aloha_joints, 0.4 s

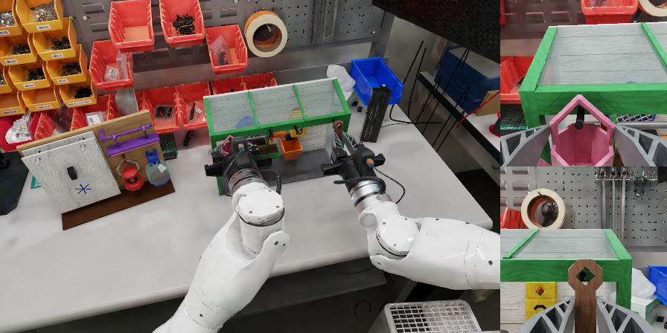R joints 23 -26 -53 -113 80 -39 -43, 610 -240 195, 99 12 11, 12 -99 0, 15. L joints 56 -94 -51 -106 -42 49 74, 601 26 201, 96 14 -25, 14 -99 -4, 45. Camera -8 10 774, 69 -3 -73, -8 -100 -3
[0.974, -1.637, -0.886, -1.843, -0.729, 0.855, 1.288, 0.54, 0.403, -0.457, -0.930, -1.975, 1.388, -0.676, -0.745, 0.18]

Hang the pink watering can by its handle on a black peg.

[0.974, -1.636, -0.886, -1.843, -0.731, 0.855, 1.287, 0.00, 0.370, -0.502, -0.914, -1.921, 1.410, -0.709, -0.728, 0.00]
